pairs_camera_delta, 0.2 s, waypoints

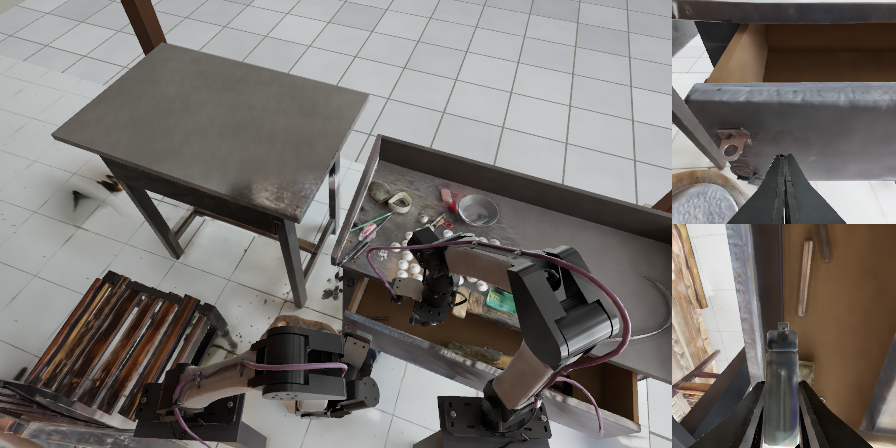R 208 219 881, -6 70 71, 38 -65 66, 21. L 59 289 936, 35 -50 79, 93 31 -21, 0. Camera 881, 0 -57 -82

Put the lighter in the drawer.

R: position x=+0 y=+9 z=+13 rotation rx=+0.0 ry=-0.1 rz=+0.3 grip=-21 | L: position x=+0 y=+0 z=+0
